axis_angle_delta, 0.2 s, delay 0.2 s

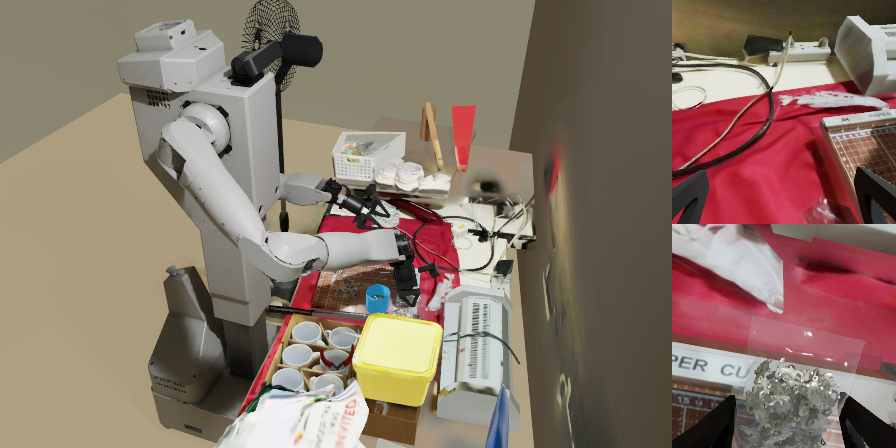R 617 1 64, 23 9 -97, 38 -92 1, 62. L 449 240 163, 93 -2 -36, 0 -100 4, 89. Camera 917 -1435 1336, -30 77 -56, 93 36 0

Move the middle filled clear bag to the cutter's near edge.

right position: -0.3 -0.1 -0.8; rotation: -0.39 0.61 -0.69 0.3; gripper: 0.3
left gripper: 8.9
